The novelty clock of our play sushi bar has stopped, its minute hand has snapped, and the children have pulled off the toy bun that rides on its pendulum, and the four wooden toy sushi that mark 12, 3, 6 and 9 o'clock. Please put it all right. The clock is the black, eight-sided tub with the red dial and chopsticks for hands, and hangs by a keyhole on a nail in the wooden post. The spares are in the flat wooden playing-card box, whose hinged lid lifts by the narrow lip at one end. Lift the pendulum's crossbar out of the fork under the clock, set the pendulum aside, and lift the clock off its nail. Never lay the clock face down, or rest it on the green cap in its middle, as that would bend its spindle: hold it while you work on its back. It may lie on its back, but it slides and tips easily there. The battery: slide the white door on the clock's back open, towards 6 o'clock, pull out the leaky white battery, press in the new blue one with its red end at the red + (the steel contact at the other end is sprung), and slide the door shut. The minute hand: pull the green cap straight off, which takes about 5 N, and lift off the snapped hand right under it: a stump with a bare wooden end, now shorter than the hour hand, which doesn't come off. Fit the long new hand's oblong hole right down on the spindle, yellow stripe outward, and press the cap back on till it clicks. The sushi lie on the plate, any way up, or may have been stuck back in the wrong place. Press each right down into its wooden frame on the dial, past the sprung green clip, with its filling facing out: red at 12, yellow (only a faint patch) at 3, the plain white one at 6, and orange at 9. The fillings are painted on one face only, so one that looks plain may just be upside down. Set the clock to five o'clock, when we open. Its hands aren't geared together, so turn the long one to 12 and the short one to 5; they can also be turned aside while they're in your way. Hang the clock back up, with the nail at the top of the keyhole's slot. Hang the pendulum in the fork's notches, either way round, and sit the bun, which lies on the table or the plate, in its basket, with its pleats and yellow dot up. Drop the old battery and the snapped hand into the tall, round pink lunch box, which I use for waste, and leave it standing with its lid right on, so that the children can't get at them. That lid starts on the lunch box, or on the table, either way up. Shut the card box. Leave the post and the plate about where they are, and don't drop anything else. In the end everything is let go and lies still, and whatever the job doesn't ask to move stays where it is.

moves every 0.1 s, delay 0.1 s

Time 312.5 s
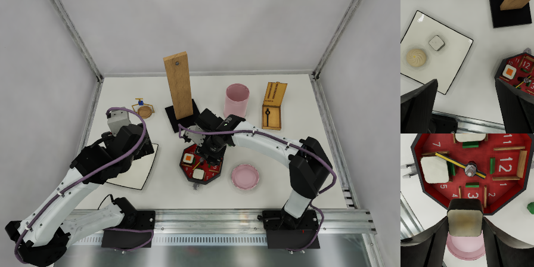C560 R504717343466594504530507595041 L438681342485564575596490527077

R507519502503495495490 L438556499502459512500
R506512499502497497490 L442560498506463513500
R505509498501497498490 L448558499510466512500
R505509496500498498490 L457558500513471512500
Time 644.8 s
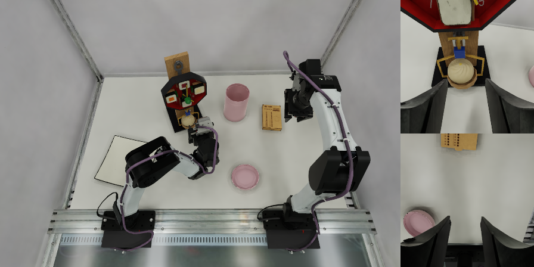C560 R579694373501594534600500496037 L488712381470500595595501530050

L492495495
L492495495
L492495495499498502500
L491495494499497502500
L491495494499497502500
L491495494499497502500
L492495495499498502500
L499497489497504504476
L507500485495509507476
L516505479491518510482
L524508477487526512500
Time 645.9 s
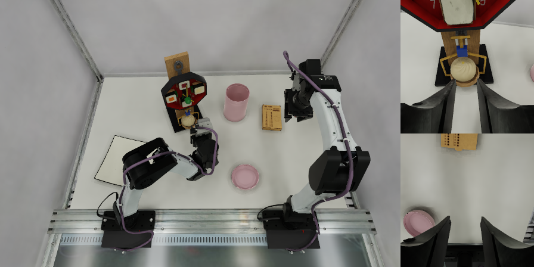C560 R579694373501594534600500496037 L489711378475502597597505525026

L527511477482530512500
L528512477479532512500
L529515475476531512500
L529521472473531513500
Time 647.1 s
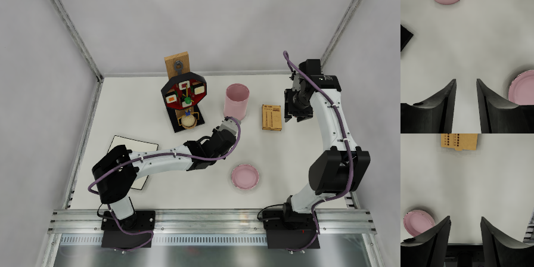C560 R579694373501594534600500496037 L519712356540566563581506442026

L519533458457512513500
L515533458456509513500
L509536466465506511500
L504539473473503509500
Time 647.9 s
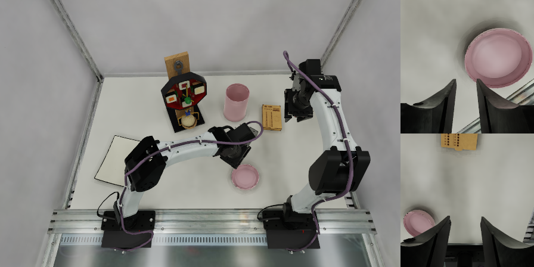C560 R579694373501594534600500496037 L527726342534592518574486434026

L499502502
L499502503
L499502503
L499502503
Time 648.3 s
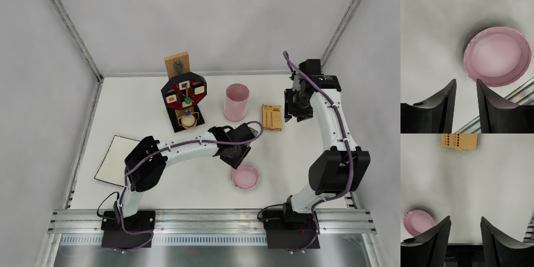C560 R579694373501594534600500496037 L527726341534592518574485434026

L499502503
L499502503
L500502503
L499504503
L498505501
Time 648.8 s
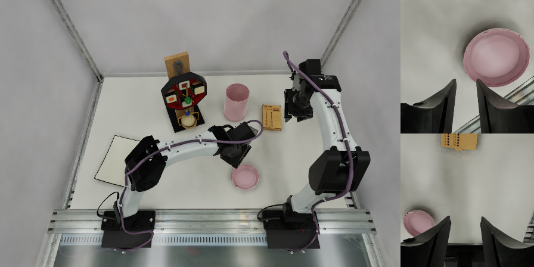C560 R579694373501594534600500496037 L527726342534592518575485435026

L498504500
L499503500
L499503500
L501514500499500500500
L502522500499500499500
L503527500
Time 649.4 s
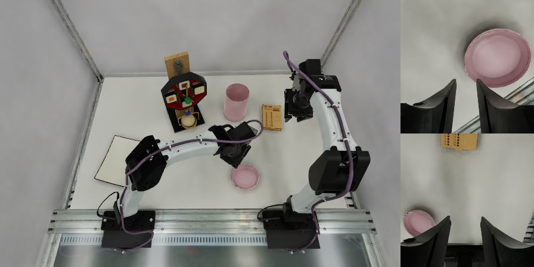C560 R579694373501594534600500496037 L528727342534592517575484436026

L503531499
L502529499499500499500
L503525499
L502521499
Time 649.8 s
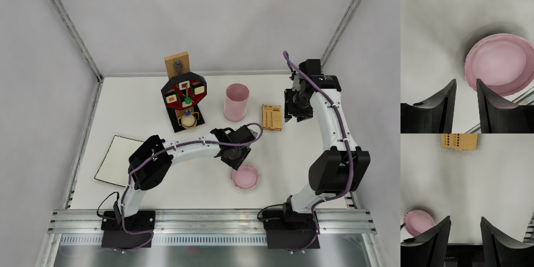C560 R579694373501594534600500496037 L528733342535592516575483436026

L502518499
L501518498
L500520497
L500521496
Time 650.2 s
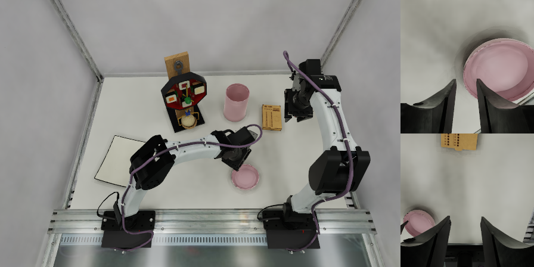C560 R579694373501594534600500496037 L530735342536592517575482436026

L500519496
L499516495
L499513495
L498511495
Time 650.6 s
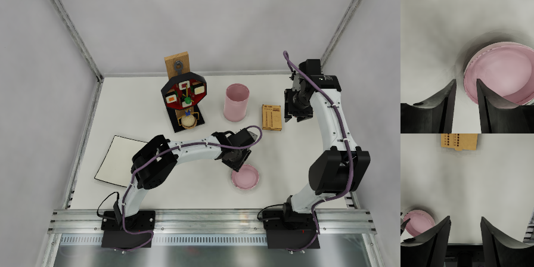C560 R579694373501594534600500496037 L530738343536592517575482436026

L498511495
L498511495
L498511495
L498511495
L497511495
L498511495
L498511495
L497511495
L497511495
L498511495
L498511495
L498511495
L498511495
L497511495
L498510495
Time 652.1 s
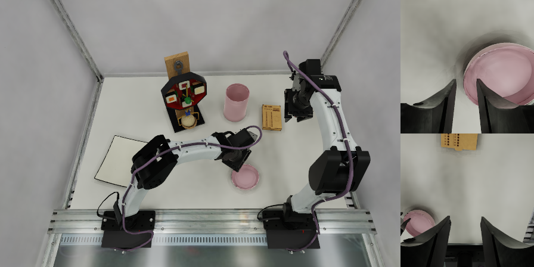C560 R579694373501594534600500496037 L530738342536592517575482436026

L499507496
L500503498
L500502498
L500502498
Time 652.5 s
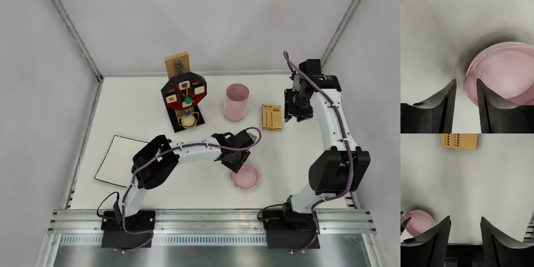C560 R579694373501594534600500496037 L529740342535592516575482436026

L500502497
L500502498
L500502498
L500502498
L500502497
L500502497
L499502498
L499502499
L499502499500501500474
L499502498500501500474
L499502498500501500484
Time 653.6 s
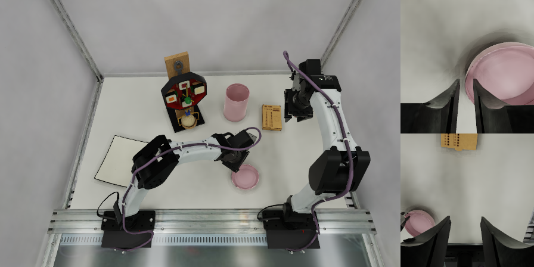C560 R579694373501594534600500496037 L529740342536592517575482436004

L499502498
L499502498
L499502498
L499502498
L498502498
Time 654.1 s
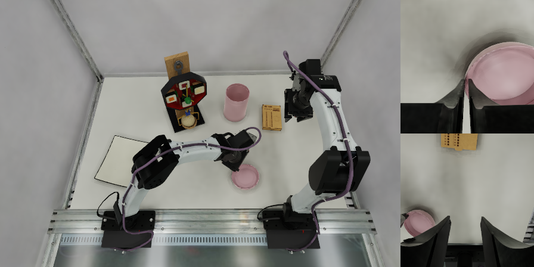C560 R579694373501594534600500496037 L530740342536592517575482436004

L498502499
L497502499
L497502499
L497502498
L497502498
L497502499
L497502499
L497502499
L497502499
L497502499
L497501499
L502495501500500499497
L507488504501500498497
L508478504502500496497
L509469504503500494497
L508470504503500495497
L507471504503500495497
L506462504503500496497
L505453503502500496497
L502446501501499496497
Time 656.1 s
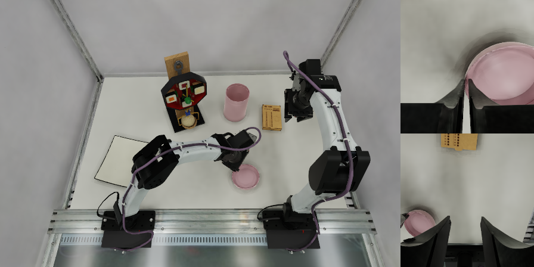C560 R579694373501594534600500496037 L529739342535592516575482436004

L501440500499497495497
L501429498494490488497
L503420495489483482497
L500416494484477476497
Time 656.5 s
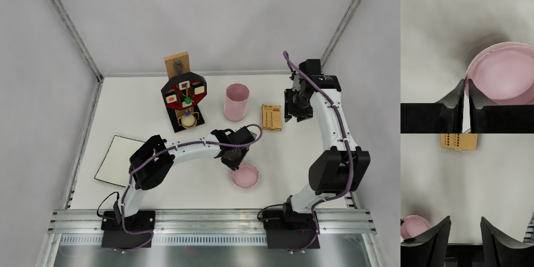C560 R579694373501594534600500496037 L528732340535593513577480439004

L496416496481473474497
L489424495479472473497
L485433493477473474497
R488496501503500505500 L484438492476474473497
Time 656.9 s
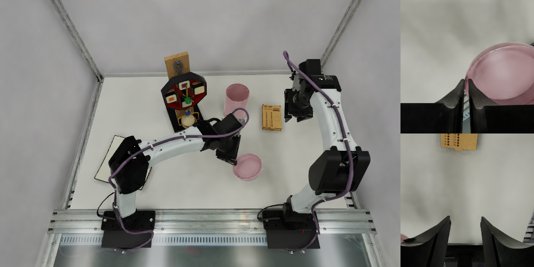C560 R579694373501594534600500496037 L525714339550586509583456464004

R475492503505500510500 L485436495476475471497
R460485506510500519500 L484433497477476470497
R446479509515500526500 L482431499477477468497
R442474508519500532500 L478431499477478468497
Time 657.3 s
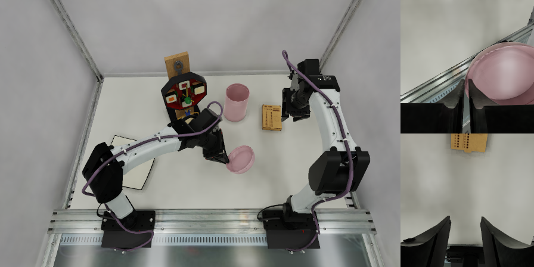C560 R574693373494593537600508496037 L517704337563577505578437499004

R441471507520501535500 L475433499476480467497
R444469505521500536500 L470434499475482467497
R445468504521500537500 L467435500475484466497
R446466500522499538500 L461436500475486466497
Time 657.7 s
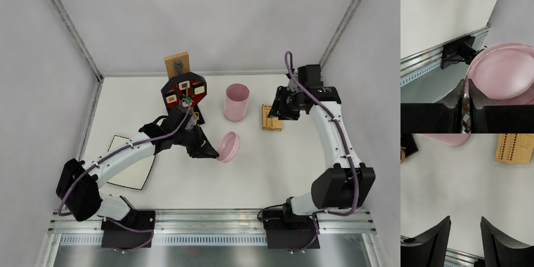C560 R560688373470580552593537497037 L506692338579562506557424533004

R447462497522499538500 L457438500475488466497
R447458493523498538500 L451442500475492466497
R448455490524498538500 L447447500475495465497
R449454485524498537500 L457465498480500471497
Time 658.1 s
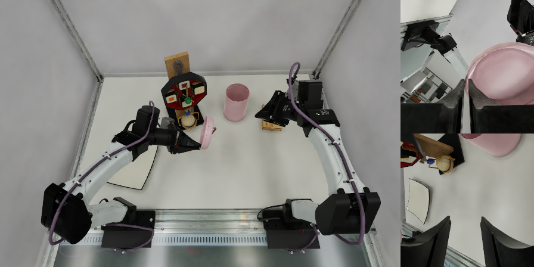C560 R545682369447553566574567505037 L489680342592537511521427565004

R451452482523498537500 L469482495486504476497
R451449478523498537500 L486486490494507484497
R452447475523499537500 L494484491500507488497
R452449472523501536500 L497481494503505492497
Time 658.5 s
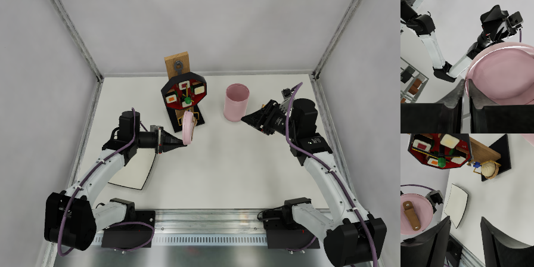C560 R529674360432522570549585521037 L481680342597523508509436576004

R455449472522504536500 L498482496504504494497
R458452478520506533500 L497486497503503496497
R461456486517508531500 L497488497503503496497
R467463500513510524500 L497488498503502497497
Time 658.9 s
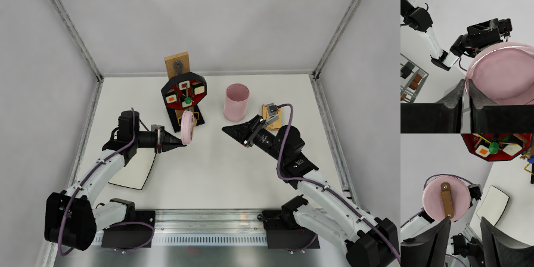C560 R511667347426493567524590537037 L481679341598521507509435575004

R471471510509511517500 L498488498503502497497
R486480515506511512500 L498488498503502497497
R498479512505509509500 L498488498503502497497
R506473507506507509500 L498488498503502497497
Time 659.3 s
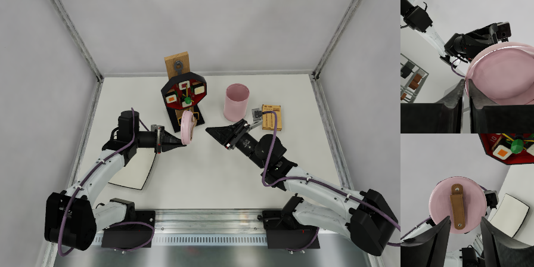C560 R502668349429487570520591537037 L481679341598521507509435575004

R507471503507505509500 L498488498503502497497
R505475502506504508500 L498488498503502497497
R504477501505503507500 L498489499503502497497
R503479500505502506500 L498490499503501498497
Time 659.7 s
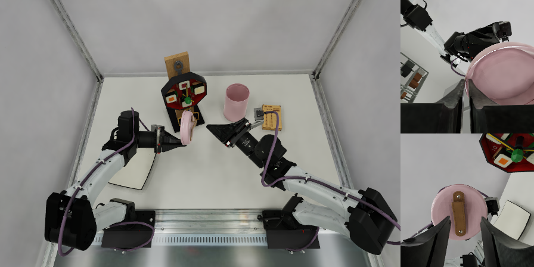C560 R503666350432484572519590538037 L481678341598520506509435575004

R503481500504502505500 L499491500503501498497
R503481499504501505500 L500492500
R502481499504501505500 L500492500
R502481499504501505500 L500493500
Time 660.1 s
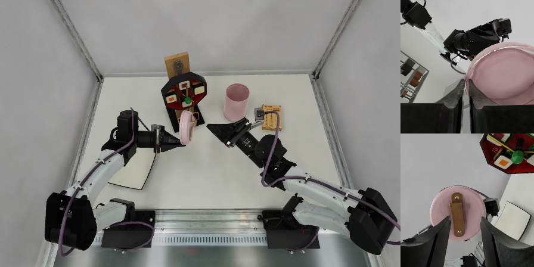C560 R503665350433483572519590538037 L481678341598519505509434575004

R502481499504501505500 L500493500
R502481499504501505500 L500494500
R502481500504501505500 L500494500
R502482500504501505500 L500494500
R502484500504501505500 L500494500
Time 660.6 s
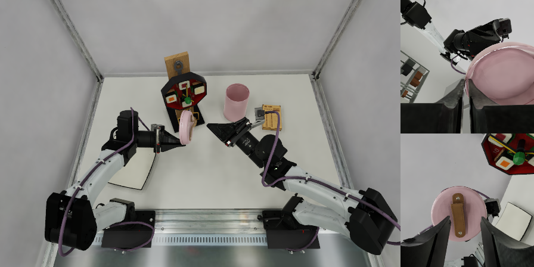C560 R503664351433482572518590539037 L481678341598518505509434574004

R502489500503501503500 L500494500
R502491500502501503500 L500494500
R501493500 L500494500
R501493500 L500494500
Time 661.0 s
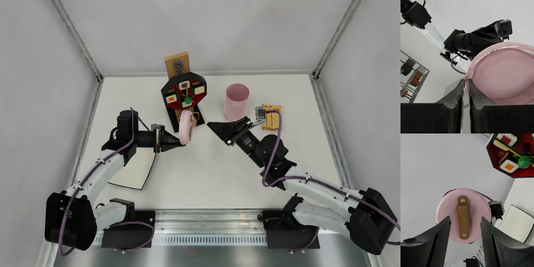C560 R503662351434480572516590540037 L481677341598518505509434574004

R501493500 L500495500
R501493499 L500496500
R501494499
R501494499
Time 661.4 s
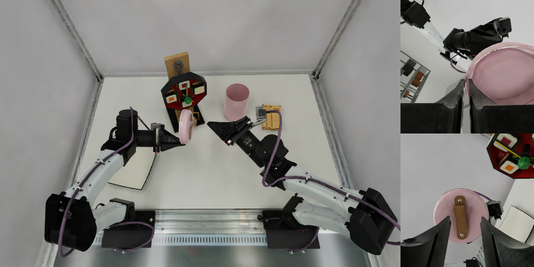C560 R504662351434479572516590541037 L481676341598518505508432573004

R500495499
R500495499
R500496499
R500496499
R500496500
R500496500
R500496499
R500496499
R500496500
R500496499
R500496499
R494495499505500502500
R490494498508499502500
R487494498510499502500
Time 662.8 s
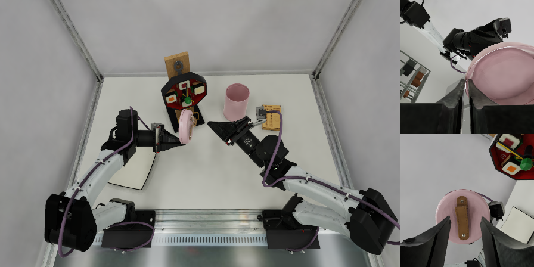C560 R502660350434476571514589543037 L481676341598518505508432573004

R488496499510500501500
R491496500508500501500
R492496500506501501500
R492498501504501500500
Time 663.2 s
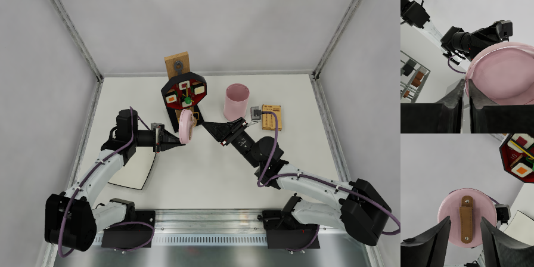C560 R499660350433471569512586549037 L481676341598518505508432573004

R490499501
R492498501
R495498502
R498498502
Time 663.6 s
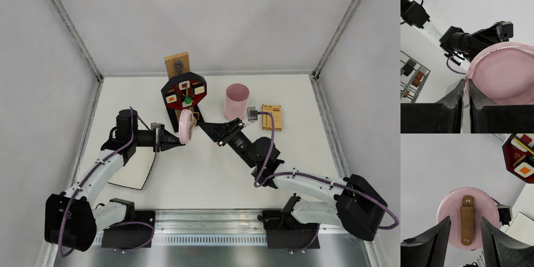C560 R497660350433470568512586550037 L481676341598518505508432573004

R499498502
R499499502
R499500502
R499500501
hold
R499500502
R499500501
R498500501
R498500501
R499500501
R498500501
R498500501
R498500501
R498500501
R498500501
hold
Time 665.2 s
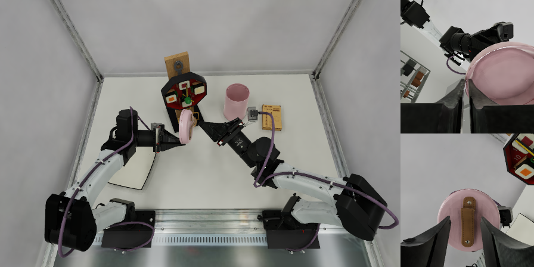C560 R497660350434469568513585550037 L481676341598518505508432573004

hold
hold
hold
hold
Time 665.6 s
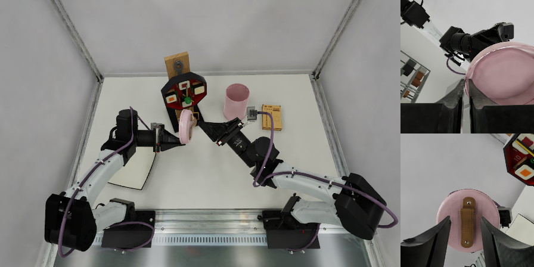C560 R496660350434469568513585551037 L481676341598518505508432573004

R497500501
R493501502
R494501502
R493501502500499500500
R494499502
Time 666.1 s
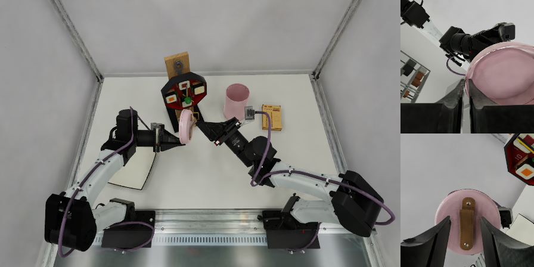C560 R494660351433470568514585551037 L481676341598518505508432573004

R494498502
R493499501501499499500
R493500501
R494500501
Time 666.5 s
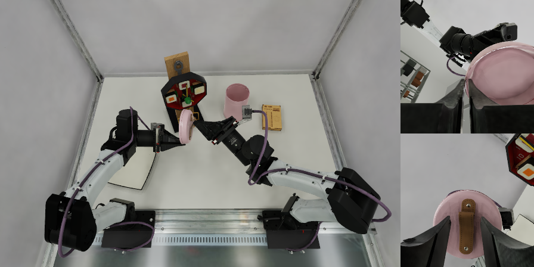C560 R492660351433470568513585551037 L481676341598518505508432573004

R496500501
hold
hold
hold
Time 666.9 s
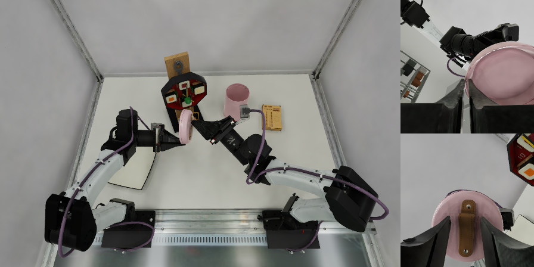C560 R491660352433470567514585552037 L481676341598518505508432573004

R500500500500500500463
R500500500500500500463
R500500500500500500475
R500499499500500500479
